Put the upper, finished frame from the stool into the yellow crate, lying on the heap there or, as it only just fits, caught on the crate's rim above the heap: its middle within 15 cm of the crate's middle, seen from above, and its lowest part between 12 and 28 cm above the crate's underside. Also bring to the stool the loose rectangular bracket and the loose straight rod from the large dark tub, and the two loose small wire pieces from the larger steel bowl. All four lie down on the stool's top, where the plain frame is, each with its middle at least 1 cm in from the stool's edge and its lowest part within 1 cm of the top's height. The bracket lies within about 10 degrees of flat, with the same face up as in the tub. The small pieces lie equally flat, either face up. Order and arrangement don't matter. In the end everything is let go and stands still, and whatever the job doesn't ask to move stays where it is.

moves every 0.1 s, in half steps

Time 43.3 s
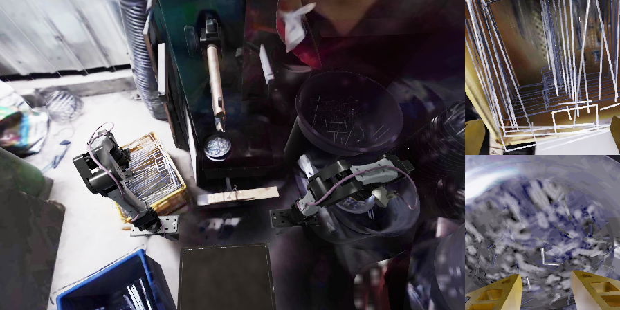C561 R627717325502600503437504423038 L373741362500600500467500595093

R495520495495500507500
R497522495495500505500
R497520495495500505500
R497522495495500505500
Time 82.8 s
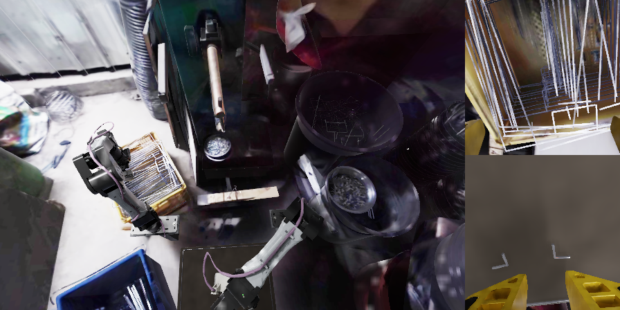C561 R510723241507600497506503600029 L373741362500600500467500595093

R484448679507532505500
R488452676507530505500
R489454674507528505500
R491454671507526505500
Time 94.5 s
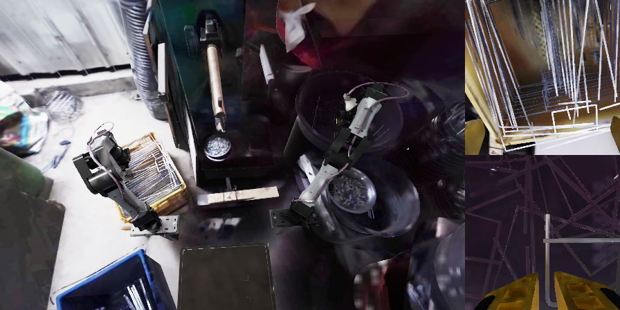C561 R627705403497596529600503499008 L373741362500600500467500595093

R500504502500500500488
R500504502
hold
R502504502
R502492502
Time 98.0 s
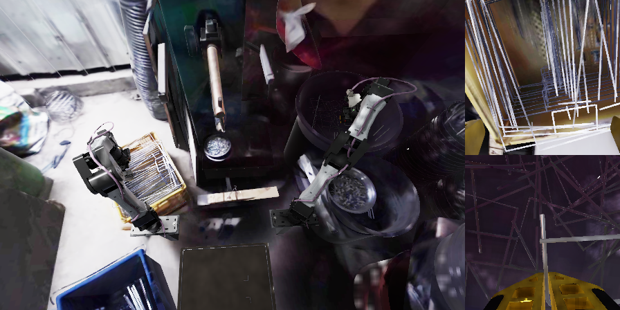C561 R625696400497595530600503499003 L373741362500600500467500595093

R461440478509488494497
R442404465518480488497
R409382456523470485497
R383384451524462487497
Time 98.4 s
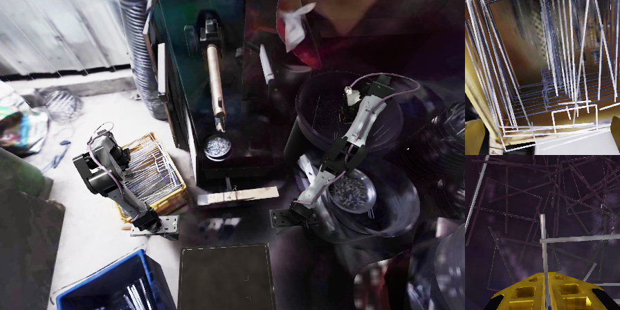C561 R617684394500593537600497508003 L373741362500600500467500595093

R363420449515458493497
R353458451504458499497
R342496449495460503497
R338510450491460504497
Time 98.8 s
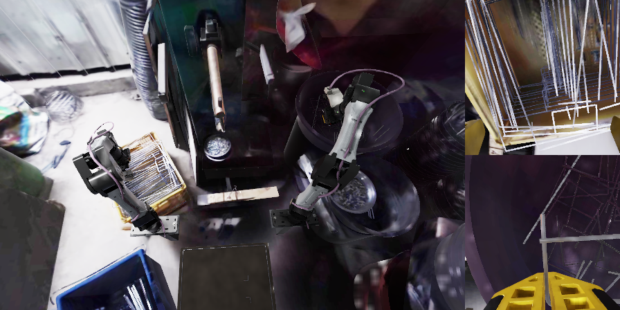C561 R593676387492591540595495530003 L373741362500600500467500595093

R338512446491462504497
R341506445493466504497
R349508442490468502497
R354514436490472502497
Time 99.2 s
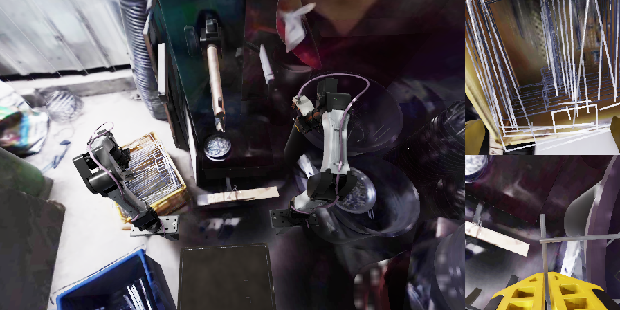C561 R565677378481592533584498554003 L373741362500600500467500595093

R368530425489474498497
R380542415489476498497
R395550408493476495497
R402552410497478496497
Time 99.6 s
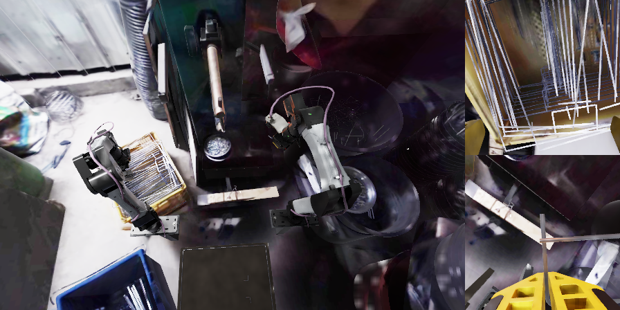C561 R543685362475595521570503571003 L373741362500600500467500595093

R402556410499478496497
R402556412502478498497
R404554412504478497497
R407550409504480499497
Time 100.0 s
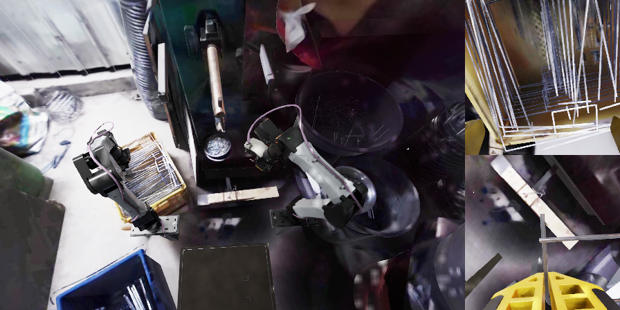C561 R526696343474596511553505585003 L373741362500600500467500595093

R414540401506482501497
R421532394507484503497
R425526387507484505497
R428524382507486505497
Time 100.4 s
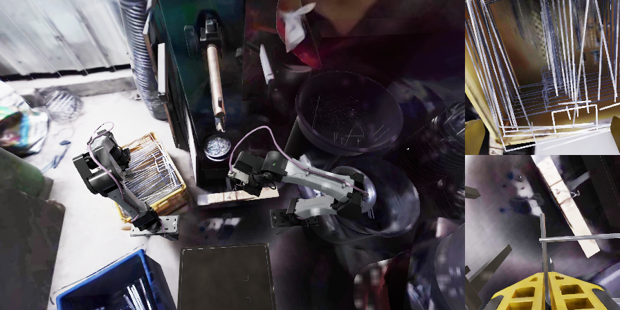C561 R513702321473596505533505594003 L373741362500600500467500595093

R430524380507486505497
R430528380505486505497
R439532376505486505497
R449534372505484505497
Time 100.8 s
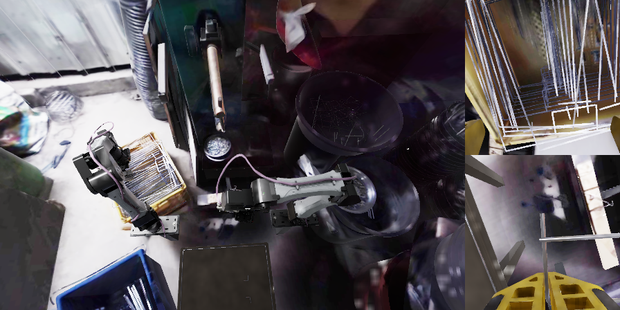C561 R505707297474596500515504599003 L373741362500600500467500595093

R457532364506482507497
R462532359504482509497
R464528354504482509497
R461524351502480512497
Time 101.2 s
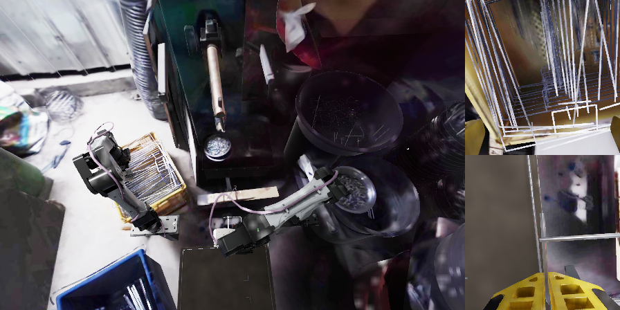C561 R503715272477597496496503600003 L373741362500600500467500595093

R456518346501480514497
R453516344499478515497
R455518342499476515497
R457520343499476515497
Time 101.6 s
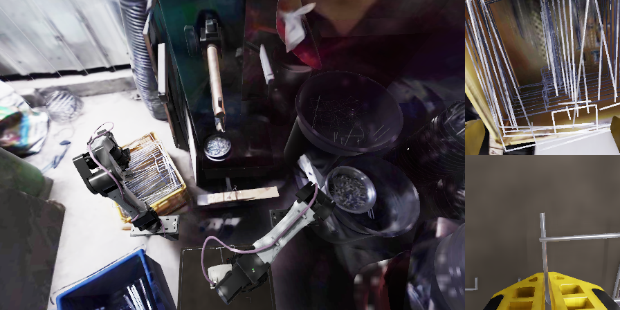C561 R499720247477597492479503598003 L373741362500600500467500595093

R464530356499480513497
R466538368498484511497
R471544398500492510497
R473550418500498510497
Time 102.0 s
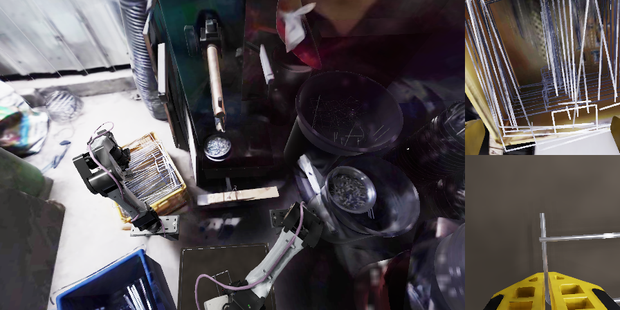C561 R497728227477597489468503595003 L373741362500600500467500595093

R478540441500502510497
R478530454498504511497
R476518464498504511497
R477514466498504511497
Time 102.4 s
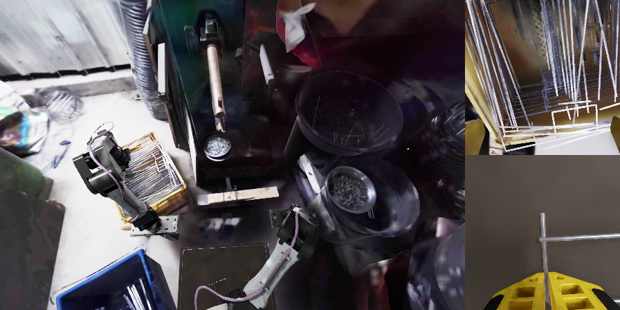C561 R496733222476596489468503595003 L373741362500600500467500595093

R482514471500502508497
R487516476499502506497
R490514482
R490514484
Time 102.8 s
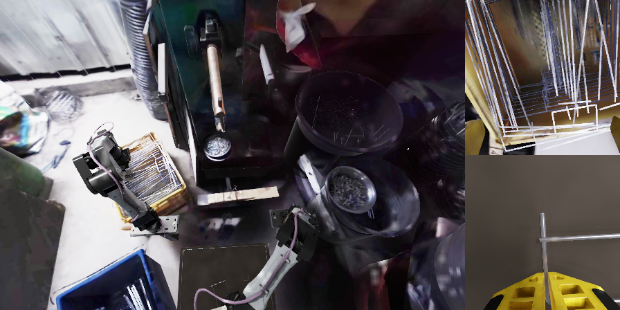C561 R495733220474596488468503595003 L373741362500600500467500595093

R491514486
R491514486
R491514486
R491514486
R491514486
R493514487
R493514487
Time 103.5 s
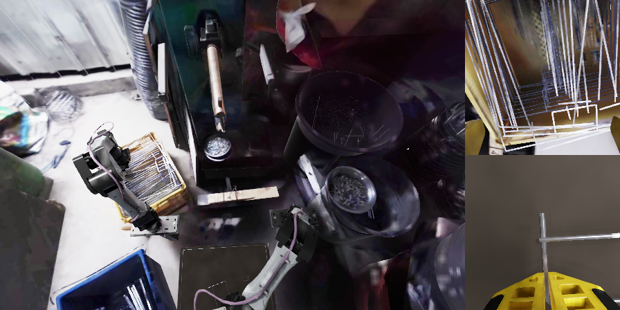C561 R495733220474596488468503595003 L373741362500600500467500595093

R494514489
R494514491
R494514491
R494514493
R494514493500502502528
R494514493500502502528
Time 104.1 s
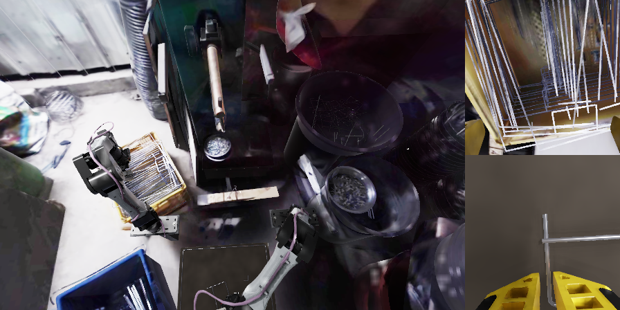C561 R495733218473596487468504594020 L373741362500600500467500595093

R495514495503502504519
R495514507506504501500
R495514507506504501500
R495514507506504501500
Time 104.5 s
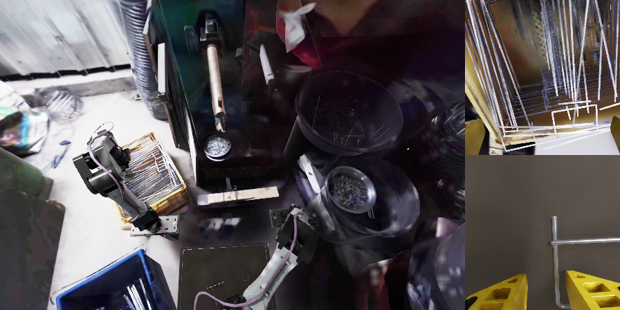C561 R495733218473595486468505594029 L373741362500600500467500595093

R497500513506504501500
R498488519506504501500
R501468545506510501500
R507446572506518501500
R513434620506528501500
R512422657505538503500
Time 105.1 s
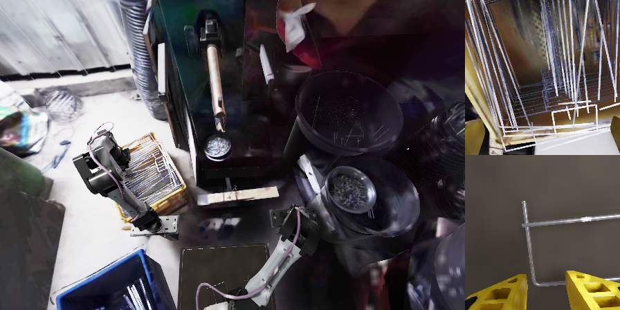C561 R496729226474596489474504597029 L373741362500600500467500595093

R511426680505546503500
R512436683507550503500
R516446685508550500500
R520452686508548500500
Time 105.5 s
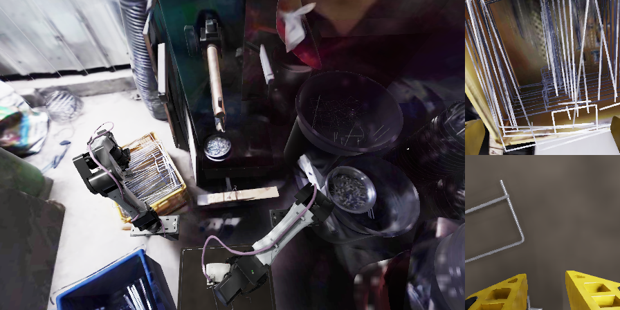C561 R497719252471595495499505600029 L373741362500600500467500595093

R522452685508548500500
R526452685508546498500
R530454682510546498500
R536458681509544496500
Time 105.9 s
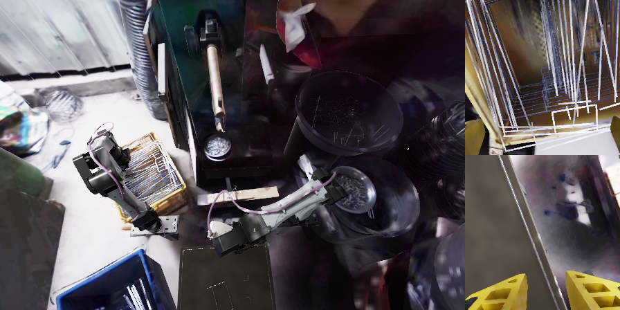C561 R497711280468595503527506596029 L373741362500600500467500595093

R549464676509540494500
R558466672509538492500
R574468660506536491500
R586470650504532489500
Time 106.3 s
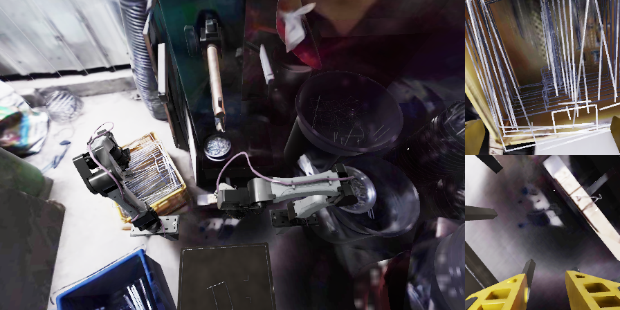C561 R500705305469594512550505587029 L373741362500600500467500595093

R595472642504532489500
R598472637502530489500
R599466631500528492500
R596458625501528494500
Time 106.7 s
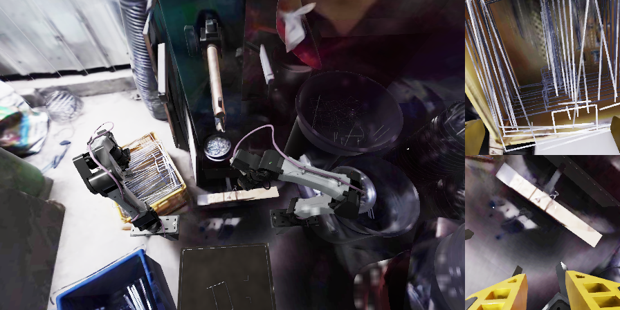C561 R515701334478595520573503568029 L373741362500600500467500595093

R597442615504526497500
R601436604504526499500
R609436594502526498500
R614436588499528496500
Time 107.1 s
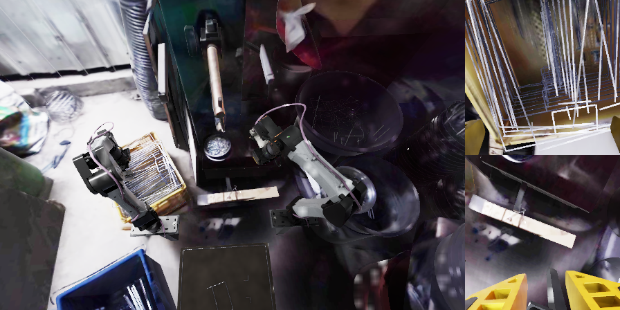C561 R529692353481594528586502551029 L373741362500600500467500595093

R616434584499528496500
R613434581497528496500
R614442578500528498500
R614448578500528498500
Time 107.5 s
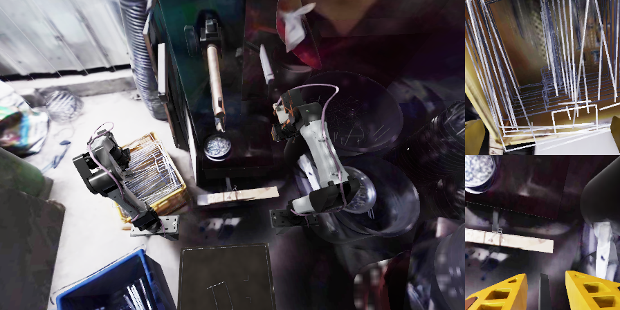C561 R548682372488594533595501530029 L373741362500600500467500595093

R616462578500530498500
R617470582502532500500
R615480582502534500500
R616484584502534500500
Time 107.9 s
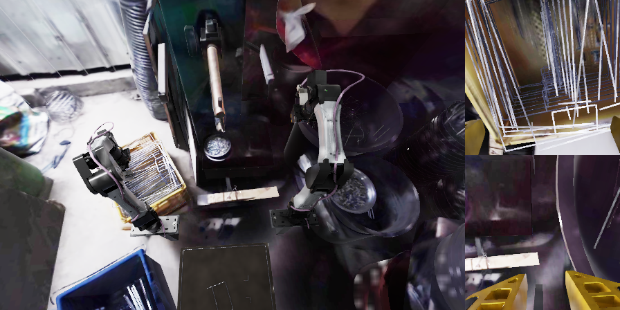C561 R571677391498593537600500506029 L373741362500600500467500595093

R606504586500536500500
R600522585498538500500
R584556581492540502500
R577574584490544502500
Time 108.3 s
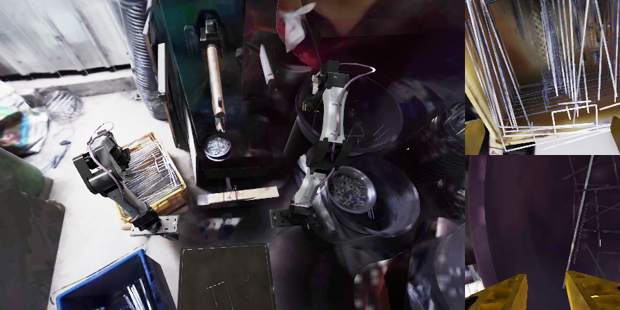C561 R585684407503594534599502487029 L373741362500600500467500595093

R565578576490542502500
R562572573494540499500
R551548551498530498500
R544526534502522498500
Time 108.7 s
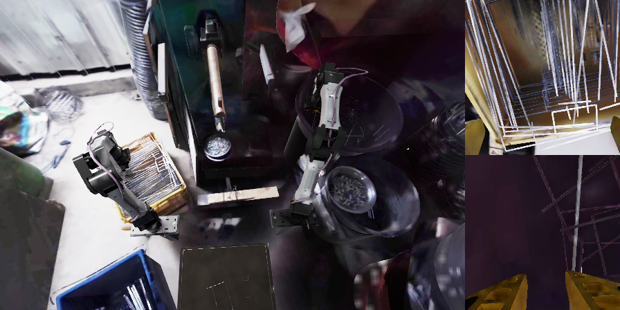C561 R592698418506596527596502473029 L373741362500600500467500595093

R534506517504516497500
R529498512503510495500
R524496507503508495500
R521498504501506496500
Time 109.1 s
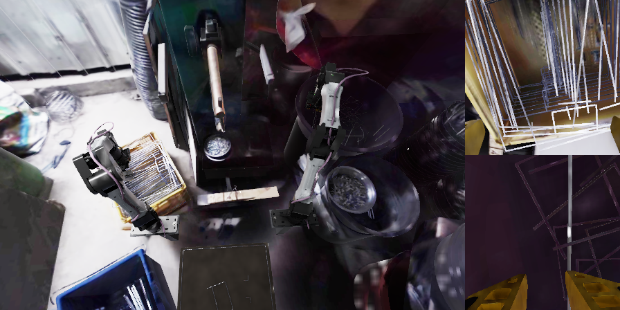C561 R595700422507596528595502468029 L373741362500600500467500595093

R518498498
R518498498
R516496497
R516494497
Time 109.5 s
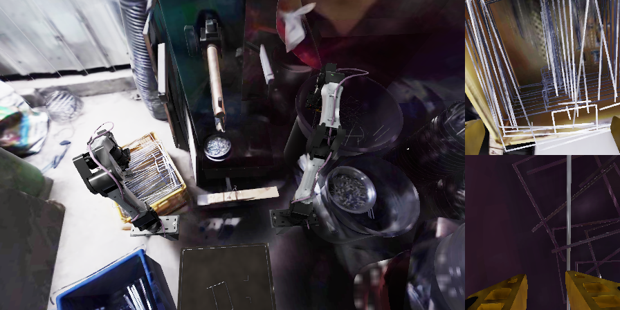C561 R595700422507596528595502468029 L373741362500600500467500595093

R516494497
R516494497
R516494497
R516494497
R516494497
R516494497
R516494497
R516494497
R514494497
R507496496
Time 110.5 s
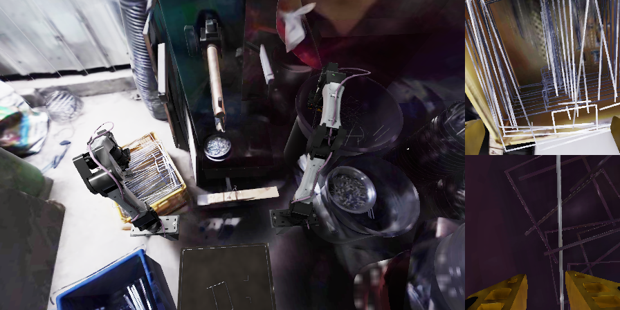C561 R597699422509595529594501466029 L373741362500600500467500595093

R501500496
R499502494
R499502494
R499502496
R499502494
R499502494
R499502496
R499502494
R497502495
R499502494
R499502496
R501506494
R505510493
R507514492498498500500
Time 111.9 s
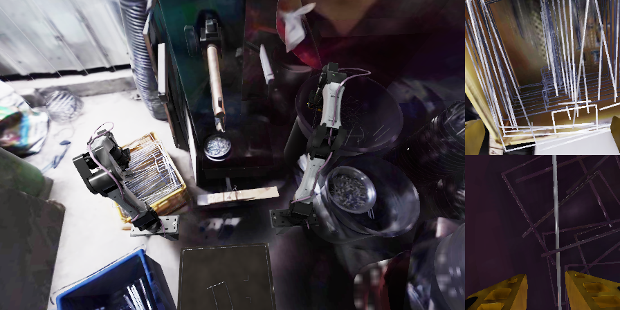C561 R598700422509595528594501466029 L373741362500600500467500595093

R508516490
R508512490500496500500
R506504491502494500500
R504496491504494499500
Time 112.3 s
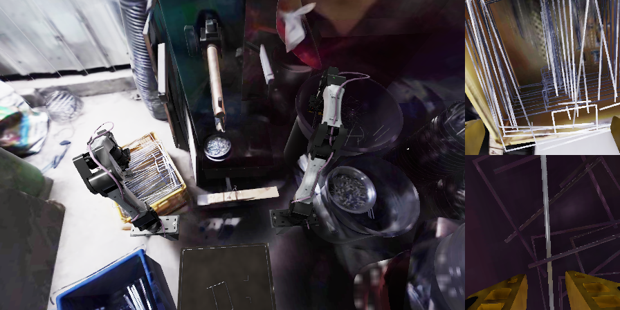C561 R600705421509596525594500465029 L373741362500600500467500595093

R505488493506492499500
R504488491504494499500
R502494491504494501500
R500502490
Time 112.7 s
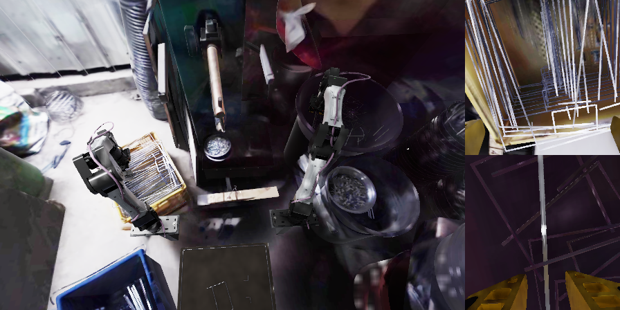C561 R601705421509596527594501466029 L373741362500600500467500595093

R498502490
R500500500500500500500
hold
hold
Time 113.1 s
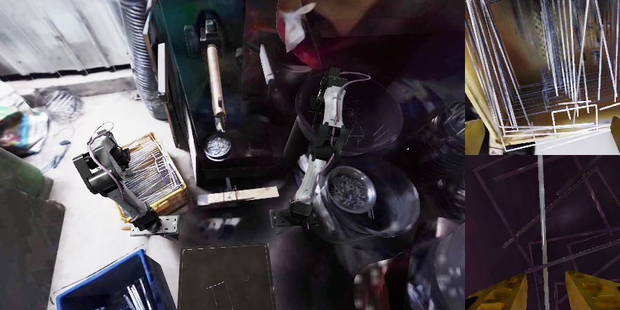C561 R601705422509595529594501467029 L373741362500600500467500595093

R499502496
R499502494498500500481
R499504494498500500481
R499504494498500500479
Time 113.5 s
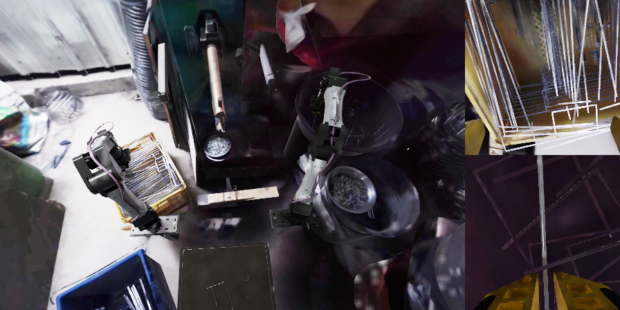C561 R601705422509595529594501466007 L373741362500600500467500595093

R499504494498500500488
R499504494
R499504494
R499504494
R499490494
R499478494
R499456494
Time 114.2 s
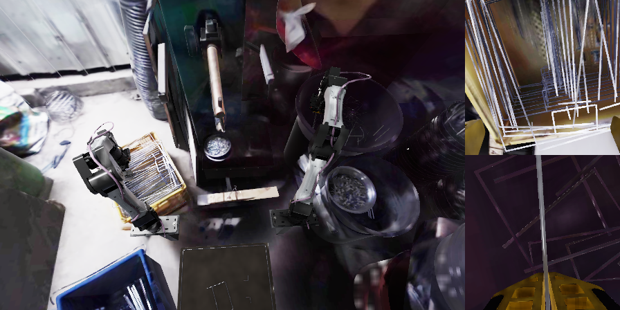C561 R601704422509595529594501466003 L373741362500600500467500595093

R499440494
R496456491
R494482481492500502497
R493508477489500504497
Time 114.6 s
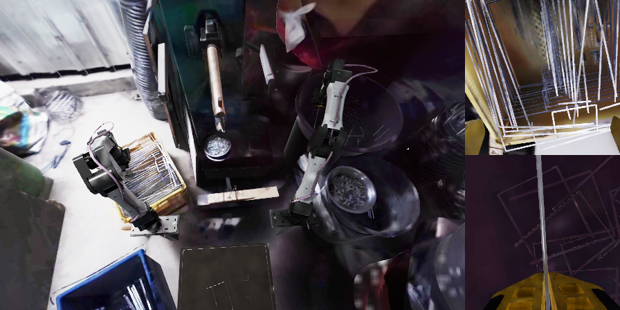C561 R601696423510594532594501466003 L373741362500600500467500595093

R494512483491500504497
R496510489492500502497
R496510491494500501497
R496508493
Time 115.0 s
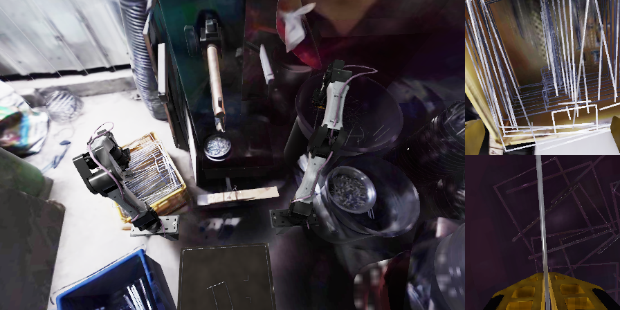C561 R601696422510595530594501466003 L373741362500600500467500595093

R496508493
R497506495
R497506495
R497504495
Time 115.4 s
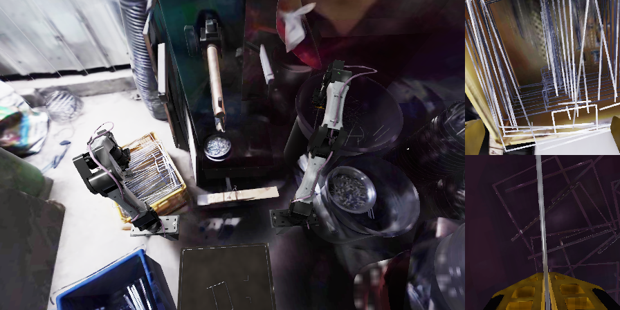C561 R601696422510595530594501466003 L373741362500600500467500595093

R497504495
R497504495
R497504495
R497504495
R497504495
R497504495
R497504496
R497502496
hold
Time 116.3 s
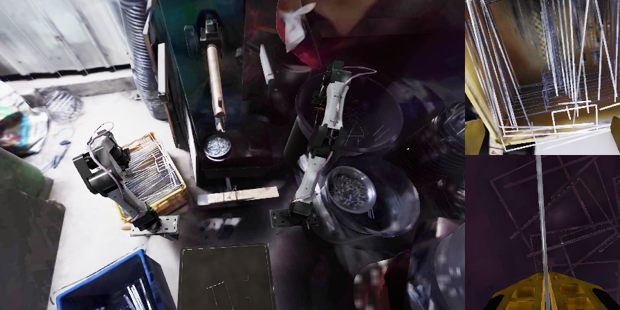C561 R601697421510595528594501466003 L373741362500600500467500595093

hold
R498494500
R498494502
R498494502
R498472500510498498497
R498448500518498496497
R490410490529494492497
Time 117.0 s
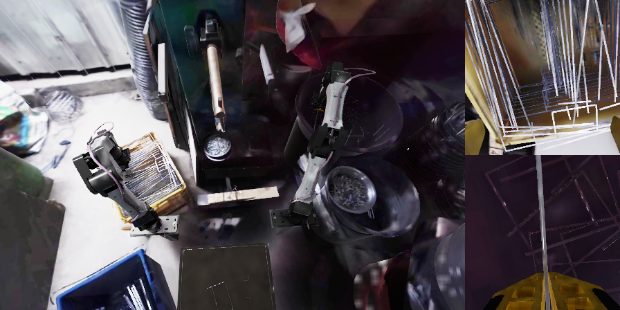C561 R601698420509596527594500466003 L373741362500600500467500595093

R482366481543488489497
R460344453541476489497
R441342435536466488497
R417374415521456492497
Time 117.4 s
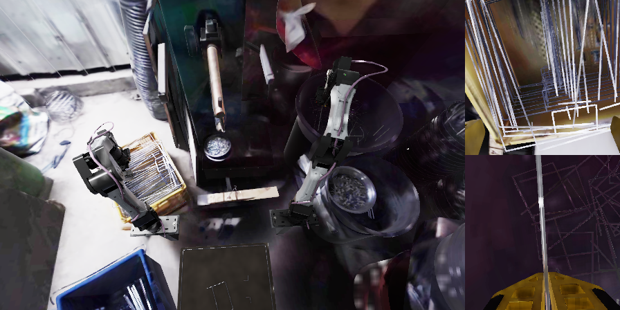C561 R597678411512590542596500473003 L373741362500600500467500595093

R396410401507448496497
R376452393498442498497
R366478385494440501497
R357496383494440501497
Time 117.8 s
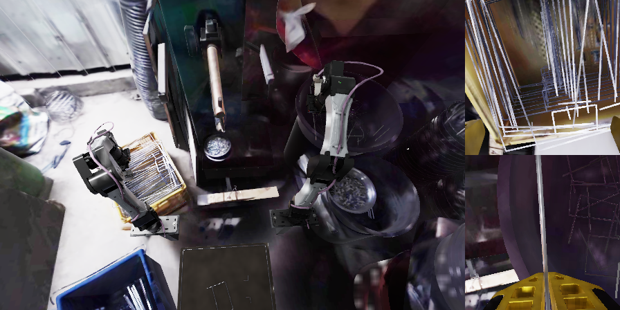C561 R582671397504590543600498495003 L373741362500600500467500595093

R354500387496442503497
R357510393498444502497
R361518394496446503497
R372534394496448503497
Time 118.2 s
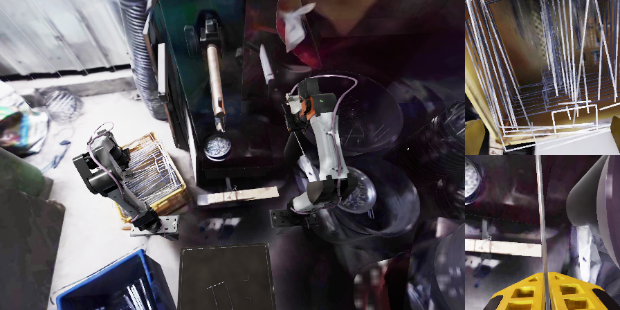C561 R556675376490593536596499529003 L373741362500600500467500595093

R378544397496450503497
R387556397498454500497
R388558405500456502497
R391560408503458504497
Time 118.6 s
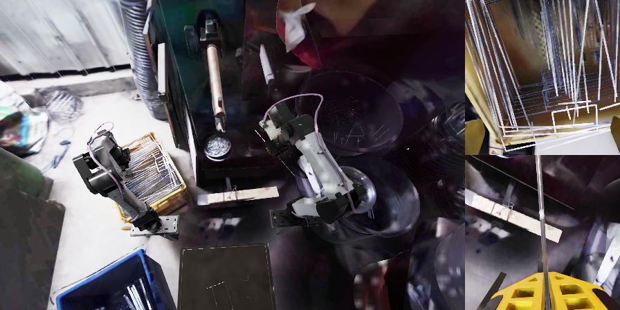C561 R537687356483596524582500557003 L373741362500600500467500595093

R391558410503460504497
R394550404503462505497
R399542398504462507497
R409532386506464511497
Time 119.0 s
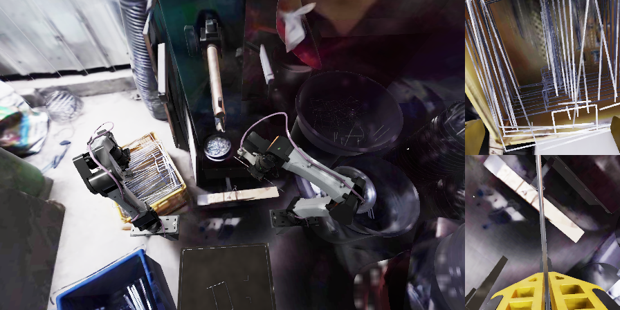C561 R521698336481597515563500578003 L373741362500600500467500595093

R415524379507466513497
R418518370505466513497
R420516370503468514497
R423520367502468512497
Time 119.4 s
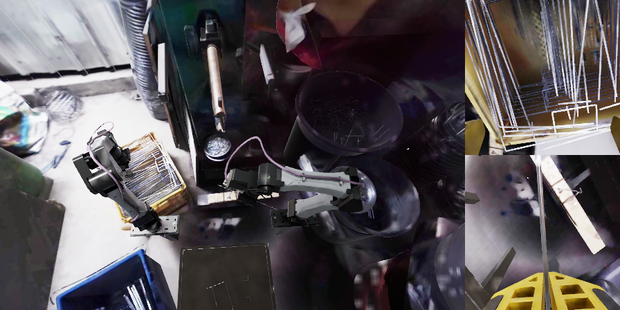C561 R509703313475596510539500592003 L373741362500600500467500595093

R426526362502468510497
R435528356500466510497
R441528353500466510497
R446528350499466513497
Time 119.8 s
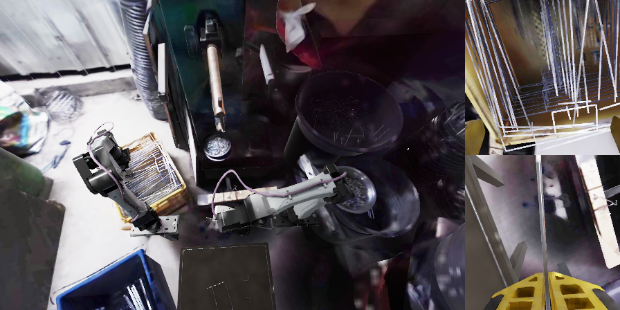C561 R502709292475597506519499598003 L373741362500600500467500595093

R448526347497464513497
R446528358495470515497
R442530369493474516497
R446544397493484516497
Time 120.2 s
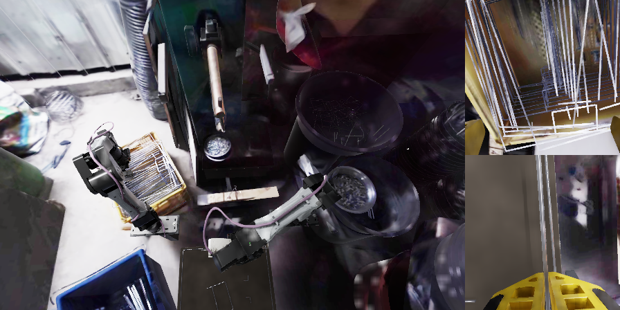C561 R499719270476597501498498600003 L373741362500600500467500595093

R450556416493492516497
R457554440493498516497
R466554454495500513497
R473540469496500511497
